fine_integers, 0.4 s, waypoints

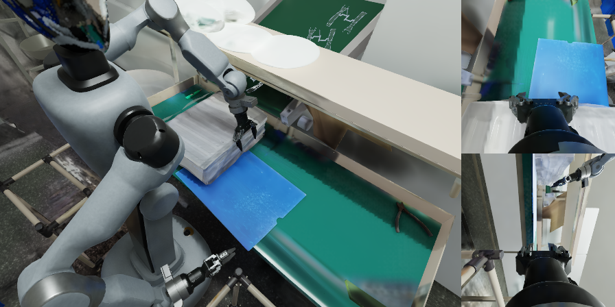R 80 -391 30, 98 -21 -1, 1 1 100, 45. L 459 -135 115, 3 -34 -94, -100 -8 0, 102. Camera -159 -593 912, 49 45 -75, 69 -72 1
8031,-39056,3010,13014,10594,10442,4474,45876,-13513,11479,21131,-19530,3764,10180

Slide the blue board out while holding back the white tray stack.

13001,-39661,396,12995,10663,10536,4455,45881,-13525,11501,21151,-19514,3754,10180
